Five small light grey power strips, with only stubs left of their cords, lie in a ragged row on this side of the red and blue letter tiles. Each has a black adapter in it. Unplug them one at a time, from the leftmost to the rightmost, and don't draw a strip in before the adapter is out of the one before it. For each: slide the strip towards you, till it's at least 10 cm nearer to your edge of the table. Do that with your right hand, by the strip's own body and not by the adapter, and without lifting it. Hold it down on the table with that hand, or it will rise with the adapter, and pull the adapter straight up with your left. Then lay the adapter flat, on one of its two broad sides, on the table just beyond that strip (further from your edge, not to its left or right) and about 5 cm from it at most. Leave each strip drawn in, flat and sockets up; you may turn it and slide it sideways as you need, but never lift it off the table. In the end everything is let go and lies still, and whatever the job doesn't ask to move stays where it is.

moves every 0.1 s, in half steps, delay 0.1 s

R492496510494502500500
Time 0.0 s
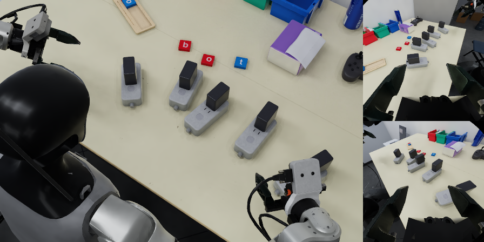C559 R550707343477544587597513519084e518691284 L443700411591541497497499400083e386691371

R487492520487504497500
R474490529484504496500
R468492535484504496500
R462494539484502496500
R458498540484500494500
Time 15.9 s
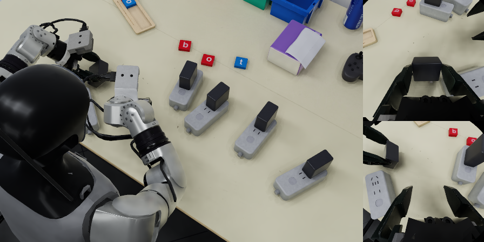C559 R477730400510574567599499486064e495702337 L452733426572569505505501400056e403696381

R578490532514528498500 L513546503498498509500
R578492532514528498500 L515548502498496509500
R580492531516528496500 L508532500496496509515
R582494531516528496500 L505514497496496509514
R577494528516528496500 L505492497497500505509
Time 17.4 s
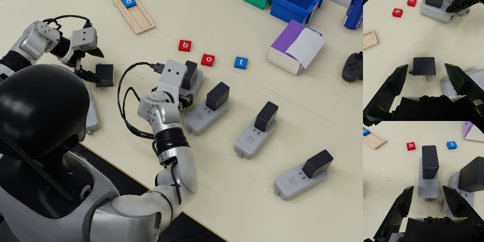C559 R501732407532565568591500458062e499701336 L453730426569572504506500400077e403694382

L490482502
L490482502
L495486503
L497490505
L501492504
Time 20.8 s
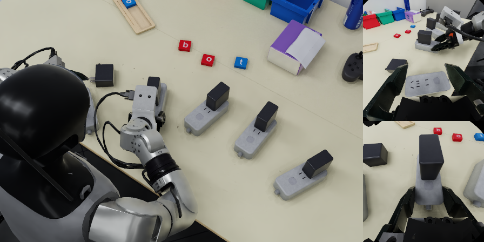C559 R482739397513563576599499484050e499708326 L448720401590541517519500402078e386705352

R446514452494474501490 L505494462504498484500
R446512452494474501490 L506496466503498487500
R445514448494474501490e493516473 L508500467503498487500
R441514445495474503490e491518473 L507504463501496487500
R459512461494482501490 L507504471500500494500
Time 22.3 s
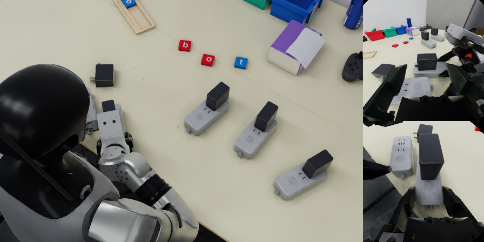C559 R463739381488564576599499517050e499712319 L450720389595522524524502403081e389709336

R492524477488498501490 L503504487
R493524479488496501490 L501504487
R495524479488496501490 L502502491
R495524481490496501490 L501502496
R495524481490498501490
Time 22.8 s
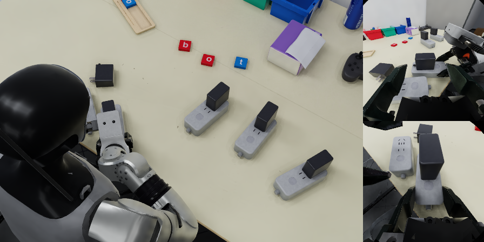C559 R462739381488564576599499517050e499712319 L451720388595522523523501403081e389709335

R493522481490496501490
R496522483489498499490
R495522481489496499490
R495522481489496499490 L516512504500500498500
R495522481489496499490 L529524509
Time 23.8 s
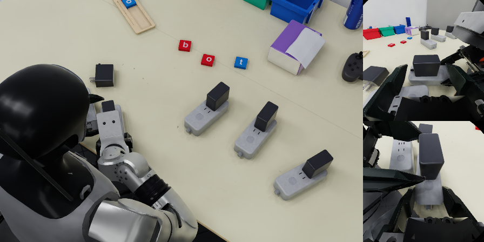C559 R462739381488564576599500516050e499712319 L459724390595520524524500403076e394713338

R495522481491496498490 L511506501500502502467
R496522483491496498490 L504504499500500502481
R496520484492498500490 L502502500500500502488
R498520484491498498490 L502502500500500500488
R498520484491498498490 L502502500500500500488
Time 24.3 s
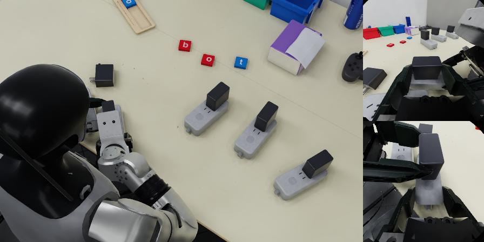C559 R462739381488564576599500516050e499712319 L460725390595521524524500403055e395713338

R497522482491496498490
R496522483491496498490
R496520483491496498490 L502494501
R498520484491498498490 L500488502
R498520484491498498490 L502474500
R497522482491496498490 L502464500
R497522482491496498490 L502460501
R498520484491498498490 L504456501504502493490
R498520484491498498490 L500476502
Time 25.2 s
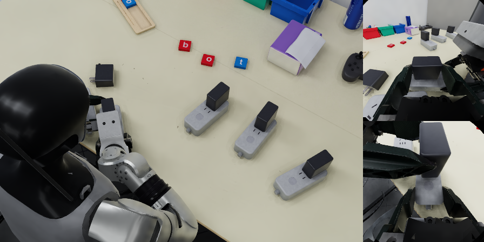C559 R462739381487564575599500517050e499712319 L460721390594523524525499403056e394713339

R498520484491498498490 L500482502
R498522484491498498490 L500490502
R498520486491498498490 L500490502
R498518486491498498490 L500490502
R498518486491498498490 L500490502
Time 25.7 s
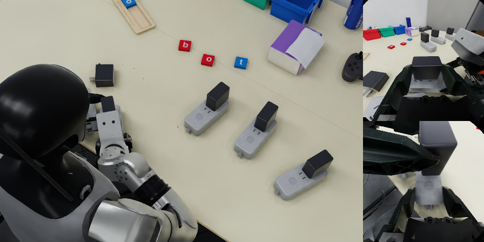C559 R462739381487565575599500517050e499712319 L461720390595522524525499403055e394712339

R498520486491498498490 L499492502
R498520486491498498490
R500520485491498498490
R500518485491498498490
R498518486491498498490
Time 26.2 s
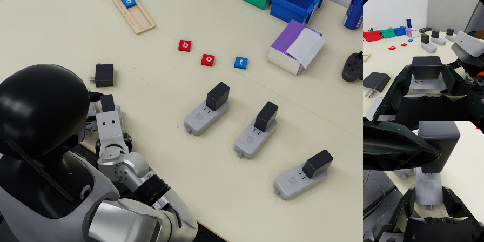C559 R462739381487565575599500517050e499712319 L460719390595521524525499403055e393712341

R498512492496498499522 L504492507500502506506
R500504500500500500522 L506486517499504511500
R498484509505502503514 L506484523496504516500
R497476511507502502500 L504488526494502516500
R496458509505502503500 L505492528492500518500
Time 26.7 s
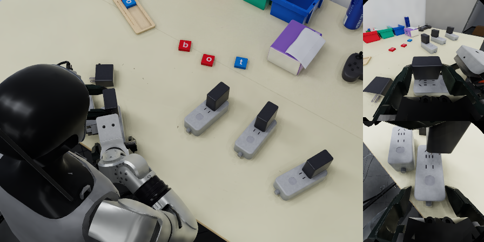C559 R462741379488567573598498518071e499712319 L462716393594527521521501402056e393712347

R495446505503502505500 L506494531493500520500
R504446507503508505500 L506498538492502525500
R517456508505516505500 L507502542492502527500
R530462513505526505500 L505514544489502532500
R541466514505532505500 L505522542489502532500
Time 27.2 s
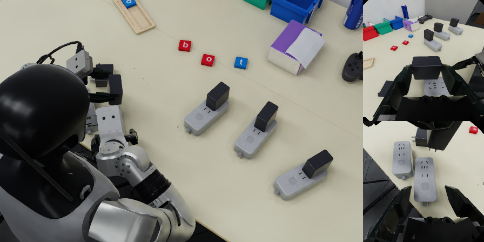C559 R464733380492566575599498512071e498712321 L465713401589542517517503402056e395708363

R547472515505534503500 L503534545490502534500
R553476515505534503500 L503542545490502535500
R556480517507534504500 L500556541492500535500
R558484516507536504500 L499568535494500534500
R562488517507538502500e488508493 L496574526495500528500
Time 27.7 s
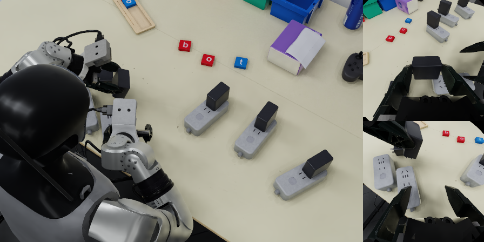C559 R476729382512564576599498486071e497713320 L468722408576565509512500401056e401701376

R567490518507538502500e486508495 L495572522500500523500
R568494518506538500500 L502560516502498514500
R570496517506538499500 L512546515503498505500
R568498518506538500500 L517538516503496503500
R568498516506536500500 L514544515501494506500
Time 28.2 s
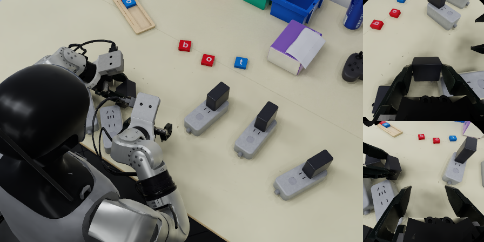C559 R488728385530562572593498463071e495713319 L471732410571570506509500400056e405702378

R568498518506536500500 L514546515500494508500
R568498518506536499500e486500510 L514548513500494508500
R569500520508538498500e483500513 L507532511498494509515
R570502517508538498500 L502512510500494508515
R569506513505536497500 L502488510501496504509
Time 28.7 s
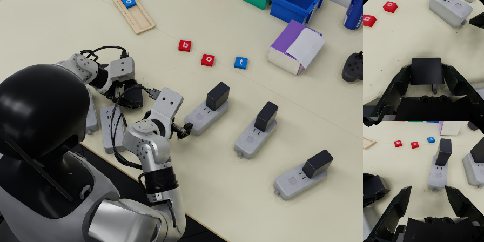C559 R504731387550560562578498438071e494713321 L476739410570571506510499400069e410704378

R562502517508534498500 L503478512
R538498513506522499500 L498462509
R520494507506512499500 L492452510
R506490507506504499500 L494456510
R502488508506502499500 L490464509502498500508
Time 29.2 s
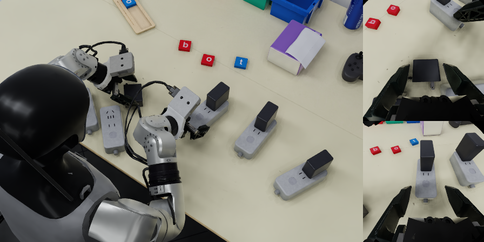C559 R511732388559559555569498428071e493713323 L475733411568573507510500401069e409702379

R501488506 L485470508502498500508
R500488506e486502503 L484472508
R500490506e484504502 L485478508
R502494501 L488480509
R503500497 L488480509
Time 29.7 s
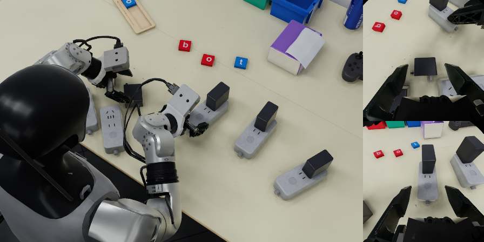C559 R511731390560558556569499427071e492713323 L472730410568573507510500400077e407700380

L488480509
L486480510
L490486509
L494490510
L499492511
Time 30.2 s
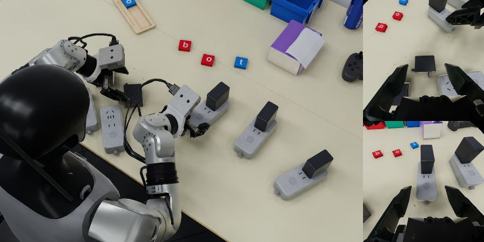C559 R511731389560558555568499427071e492713323 L470727410568573507510500400077e405699380

L497492511
L497492511
L499492511
L499494511
L500496508
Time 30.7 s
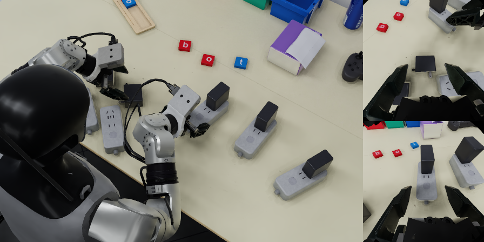C559 R511731389560558555569499427071e492713323 L470727411569572507510500401077e405699380

L499498504
hold
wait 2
R507516511 L498490492500498494500
R516534521 L496478484501498487500
R518546520 L496472476502500483500
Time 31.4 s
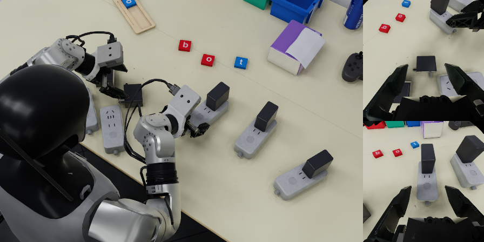C559 R512733390559558556569500427071e492713323 L470726411570571509512500401077e404699379

R514546515 L497472472503500481500
R508528508501500498468 L496476468503500479500
R503512505501500498468 L497476466503500479500
R500504502500500498482 L497476466503500479500
R500506502500498498489 L497478466503500479500
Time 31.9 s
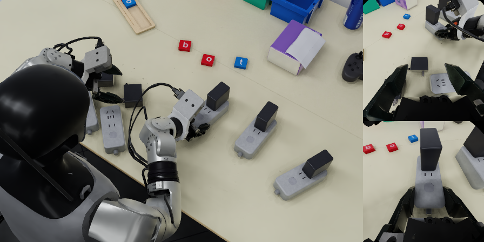C559 R514740392560558555568500427051e492713323 L467721404579560511514500401077e399704372

R488506493500490500489 L495482464503502479500
R475506484498480500489 L497484464503502481500
R458506474496472501490 L497486464503502481500
R451506471496468501490 L498488461503500481500
R445504471498466500490 L498492461503500481500
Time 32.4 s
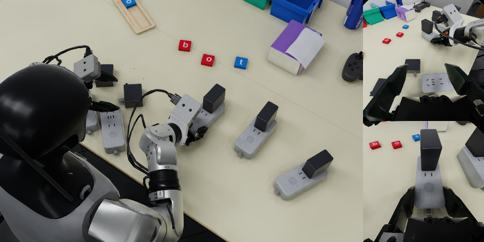C559 R511740389555557561575499434051e493714319 L465718398586550513515500401077e395708363

R441504470497462503490 L500492461503502479500
R435504465497460503490 L501494463503502481500
R432506462497456503490 L501496463503502481500
R428506461499456502490 L501500465504502483505
R428506461497456503490 L504502466504502484505
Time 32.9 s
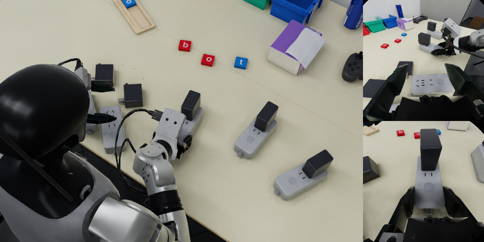C559 R499739382534557575592499460051e497715308 L464717390592535515516499401079e392711351

R429506458497456503490 L506504466502502485500
R429506456497454503490 L508508465500502485500
R431506458497458505490 L510510466501502487500
R438506460497462503490 L511512470499502490500
R453506469497472503490 L510512475498502492500
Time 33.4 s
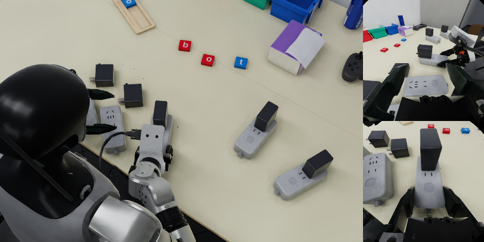C559 R487740375510558581599500488050e502714300 L465718386595527516516501401081e392712343

R464506474498476500490 L509512477496502493500
R469506477498480500490 L509512479497502495500
R474506478498482500490e500498485 L509512479497502495500
R477506481496486501490 L510510481497502497500
R483506484496488501490 L508510482497502497500
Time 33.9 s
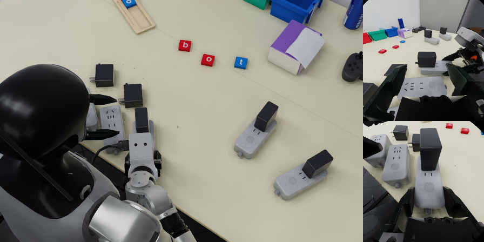C559 R480740371496558582600500505050e504712297 L466719384596522517517501401081e393712340

R486506485496490501490 L508510482495502497500
R492510484494494500490 L506508484495502497500
R494516483492498500490 L504506484495502497500
R498518484492500500490 L503504487
R498518486492500500490 L505504486495502497500
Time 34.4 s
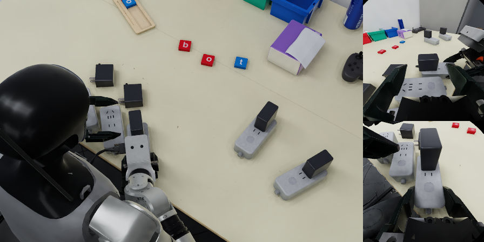C559 R478740369492558581600500509050e504712296 L467720383596521517517502401081e394713339

R499516488492498500490 L504504484496504499500
R499516488491498498490 L503504489
R501516487491498498490 L500502494
R501516487492498500490
R499516490494498500490
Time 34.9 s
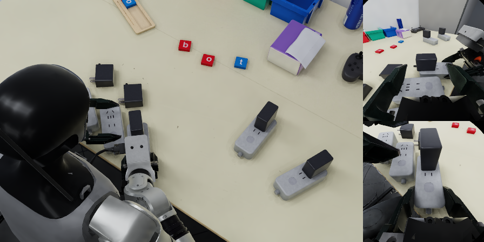C559 R478740369492558581600500509050e504712296 L467720382597521515516500401081e394713338

R499514490494500500490
R500514492494500500490
R502512493
R500512492 L515510500498498500500
R500512492 L530520503
R500512492 L536522505500496500500
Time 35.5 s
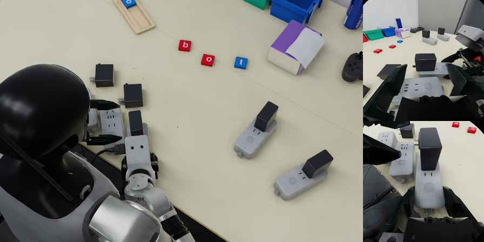C559 R478740369492558581600500509050e504712296 L469722382597521515516499401081e395713339

R502512493 L536520505
R502512493 L536514503500498500494
R500512492 L534510504500498500494
R500512492 L521506501500500500464
R500512492 L511502501500500500467
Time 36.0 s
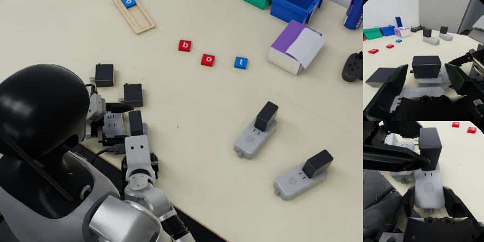C559 R478740369492558581600500509050e504712296 L476725383596521516517500401069e400716341

R500512492 L504498501500500500481
R500512492 L504498501500500500488
R500512492 L504498501500500500488
R500512492 L504498499500500500488
R500510494 L504498499
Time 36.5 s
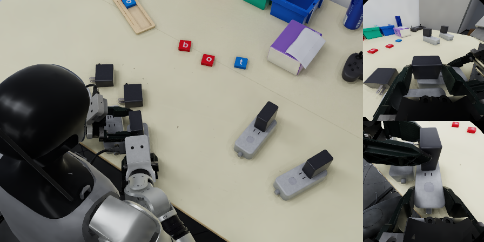C559 R478740369492558581600501509050e504712296 L476725383596522516517499401056e400716341

R502510493 L502496501
R500512492 L502490501
R500512492 L502484501
R500512492 L502472501
R500512492 L502460500
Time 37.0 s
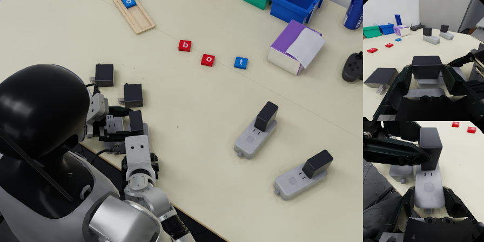C559 R478740369492558581600501509050e504712296 L476725383596524516517499401056e400716342

R502512493 L502446500502500493490
R502510493 L502438500502500493490
R502510493 L500464502
R502510493 L500480500
R502512493 L498492500
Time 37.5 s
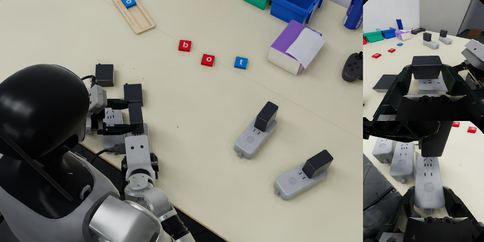C559 R478740369492559581600501509050e504712296 L477717383596523517518499402056e400716343

R502512493 L500492500
R502512493 L500492500
R502510493 L500494500
R502510493 L498494500
R500512492 L499496502
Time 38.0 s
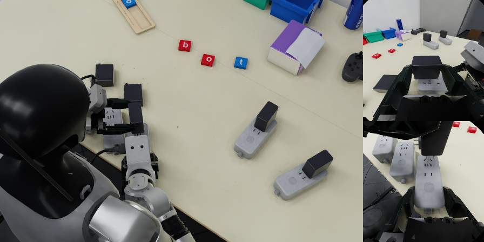C559 R478740369492559581600501509050e504712296 L477716383596522517518499402056e400716344

R500512492
R502512493
R502510493
R501506496498500499522 L506500507500508506506
R500502500500500500522 L510500514499512513500
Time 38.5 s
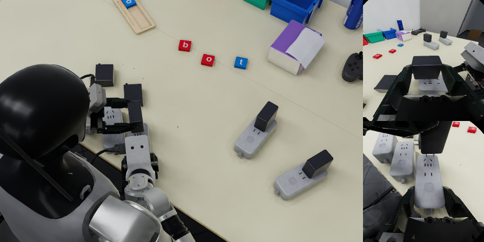C559 R478742367492562578599499511057e504712296 L477715383596522516516500401056e401716347

R498482509507502502514 L514506521495516522500
R501476510507502502500 L512514524492516527500
R499458511507502502500 L511518526493516529500
R502440514509502504500 L510522524493516529500
R512438515509508504500 L512524524495516530500
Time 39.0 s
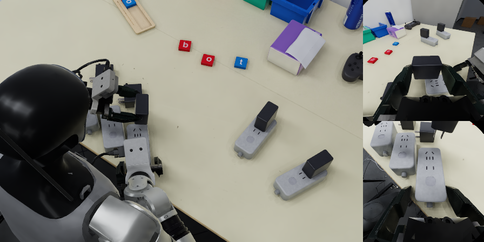C559 R477740366492563577599500511071e504712296 L480715388593536504503502400056e404713361

R524444514509516504500 L513524526495516530500
R541454516509522502500 L511526526498516532500
R550458518509524502500 L509528529500516531500
R561462520509526502500 L509530529502514531500
R567464520511528501500 L508530533502514531500
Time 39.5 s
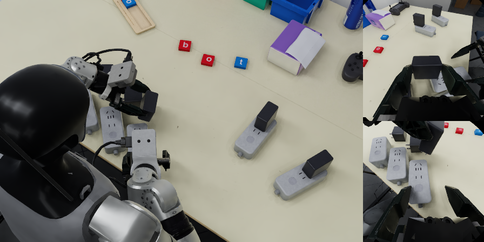C559 R484733367500563578600500500071e504712298 L484719392583555490487501401056e410706375

R576468522511530501500 L508528531503514528500
R580472523509532502500 L506530531505512528500
R584476522509534502500 L505530530506510525500
R586476521509534502500 L506530531508510525500
R590480520510534499500 L505532530508510523500
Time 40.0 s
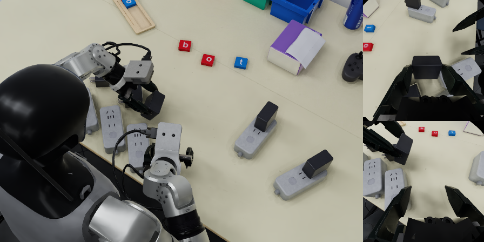C559 R501730369518562576598499478071e506710298 L487727396567572481473500404056e417699383

R590480522510534499500 L504536526507510521500
R592482522510532499500 L507538519508506515500
R592482522510532499500 L512536514506502507500
R590482520510532498500 L517532510
R588482521510532498500 L515538511503494505500
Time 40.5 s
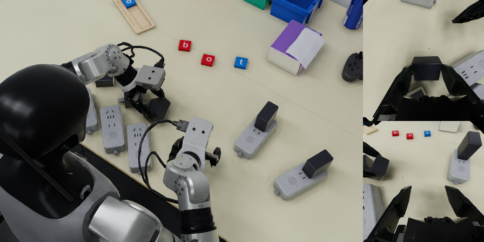C559 R516731371531562572592499460071e508709299 L490734396560577478465500406056e423697384

R585482519510530498500 L513538511503494505500
R581484518512528497500 L511542512504492507500
R577484518511528495500 L507522513502492508515
R575484518511526495500 L506508509502492508514
R570484517511524495500 L506484509502496501509
